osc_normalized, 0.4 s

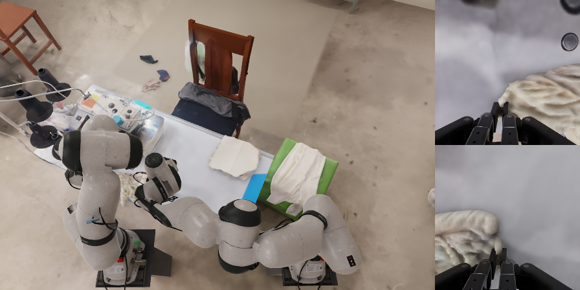R 278 260 24, 3 12 -99, -22 -97 -13, 11. L 332 555 21, -4 -11 -99, -29 -95 12, 11. Camera -145 -40 1288, 46 1 -89, -1 -100 -2

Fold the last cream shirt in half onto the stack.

[0.002, 0.000, 0.014, 0.003, 0.002, -0.002, 1.00, 0.003, 0.003, 0.058, 0.000, -0.002, -0.003, 1.00]
